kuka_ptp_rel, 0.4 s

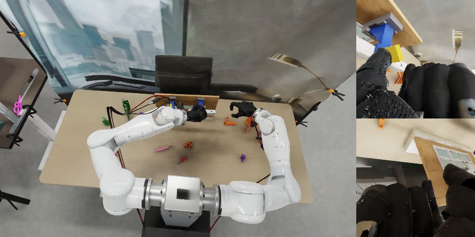R joints -69 -40 77 -84 -20 -22 33, 531 -269 231, -6 69 -72, -100 -2 6, 28, tips -24 -132 204, -18 -165 198, -21 -125 110, -6 -125 109, 8 -117 98. L joints 30 -56 -17 -102 122 -26 10, 502 -75 282, 79 -12 -61, -6 -99 12, 33, tips -18 122 207, -7 164 200, -19 123 108, -9 124 93, 8 116 92. Camera -135 20 1262, 50 2 -86, 7 -100 2

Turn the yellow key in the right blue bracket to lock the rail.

R: PTP_REL {A1 0.13, A2 -0.07, A3 -0.16, A4 -0.02, A5 0.03, A6 -0.01, A7 0.19}
R: GRIP(30.9)
L: PTP_REL {A1 6.80, A2 -14.42, A3 -4.83, A4 -0.34, A5 -10.49, A6 -9.71, A7 -36.95}
L: GRIP(25.7)
L: SET_thumb({thumb_x 3.2, thumb_y 3.2, thumb_z -1.1})
L: SET_index({index_x 2.2, index_y -4.0, index_z -1.9})
